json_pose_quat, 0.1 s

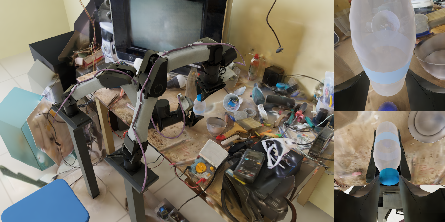R 368 -258 193, 25 16 -96, -30 -93 -23, 30. L 394 -230 67, 94 -34 9, -31 -92 -26, 53. Camera -392 -822 894, 54 55 -64, 71 -70 0
{"right": {"position": [0.368, -0.258, 0.193], "rotation": [0.102, -0.975, 0.164, -0.110], "gripper": 0.030}, "left": {"position": [0.394, -0.230, 0.067], "rotation": [0.033, 0.643, -0.202, 0.738], "gripper": 0.053}}

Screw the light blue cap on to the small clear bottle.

{"right": {"position": [0.370, -0.258, 0.189], "rotation": [0.139, -0.881, 0.447, -0.064], "gripper": 0.023}, "left": {"position": [0.395, -0.228, 0.065], "rotation": [0.029, 0.644, -0.201, 0.737], "gripper": 0.012}}
